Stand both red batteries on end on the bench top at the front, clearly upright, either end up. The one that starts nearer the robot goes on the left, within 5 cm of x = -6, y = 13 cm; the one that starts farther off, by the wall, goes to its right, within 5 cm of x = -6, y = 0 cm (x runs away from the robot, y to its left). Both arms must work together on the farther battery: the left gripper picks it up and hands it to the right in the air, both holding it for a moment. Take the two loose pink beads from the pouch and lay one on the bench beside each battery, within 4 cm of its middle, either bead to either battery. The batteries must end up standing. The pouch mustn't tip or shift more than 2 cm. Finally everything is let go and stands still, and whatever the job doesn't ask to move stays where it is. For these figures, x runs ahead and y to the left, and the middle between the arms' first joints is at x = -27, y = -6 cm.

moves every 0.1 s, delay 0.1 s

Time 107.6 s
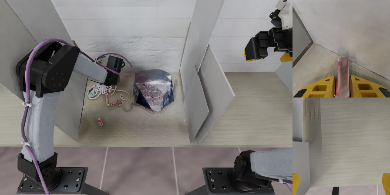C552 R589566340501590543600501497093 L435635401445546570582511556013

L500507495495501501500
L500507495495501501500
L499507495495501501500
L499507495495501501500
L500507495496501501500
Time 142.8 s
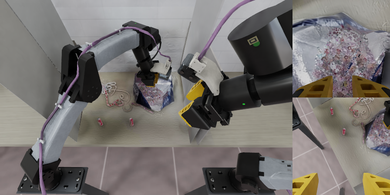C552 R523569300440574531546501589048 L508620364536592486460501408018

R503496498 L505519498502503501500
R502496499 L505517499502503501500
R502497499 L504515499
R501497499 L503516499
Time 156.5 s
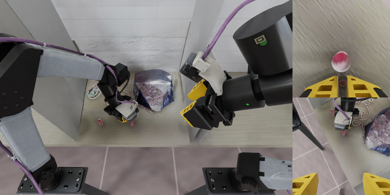C552 R524568300440573531546501589048 L478635327535590472437501423005

L496517495494500504500
L496516495494500504500
L496517495494500504500
L500500500500500500500
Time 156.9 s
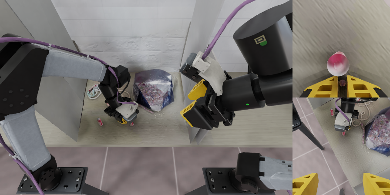C552 R524568300440573531546501589048 L478637326534589470437498422005

hold
hold
hold
L500501500500500500514
L500501500500500500505
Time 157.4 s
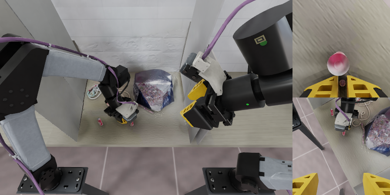C552 R524568300440573531546501589048 L478637326534589470437498422007

hold
L500501500500500500495
hold
hold
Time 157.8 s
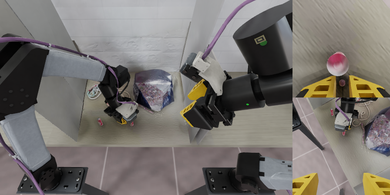C552 R524568300440573531546501589048 L478637326534589470437498422010

hold
L500501500500500500507
L500501500500500500507
hold
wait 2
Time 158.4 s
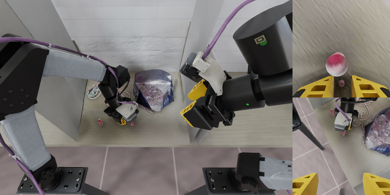C552 R524568300440573531546501589048 L478637326535589470437498422016

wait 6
L501493503503500499500
L503484505506500497500
L504473507508500496500
L506463510510500494500
L504449508505500498500
L502440505499500502500
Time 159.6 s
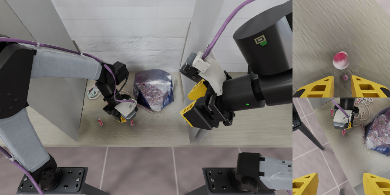C552 R524568300440573531546501589048 L479631327538589475437505422016

L511439516496497506500
L518443523494494508500
L521466525493491510500
L520491522491490511500
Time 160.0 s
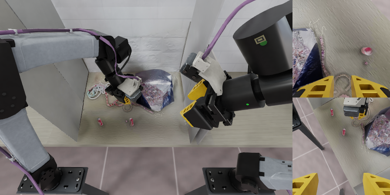C552 R524568300440573531546501589048 L486611338541589481439511421016

L518505519490489512500
L512504514493491509500
L515502518496490507500
L518503520497490507500
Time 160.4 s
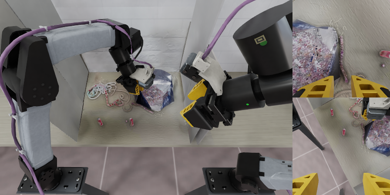C552 R524568300440573531546501589048 L493610346538590479446503416016

L527505528498489506500
L520508520497491506500
L519513516496490507500
L520514517497489507500
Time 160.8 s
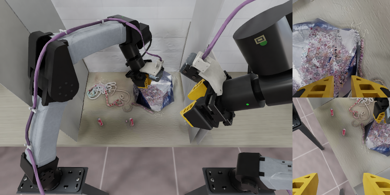C552 R524568300440573531546501589048 L501611354538591483452504412016

L526516522498488506500
L524526514498492505500
L519532505498495505500
L511527499498497505500
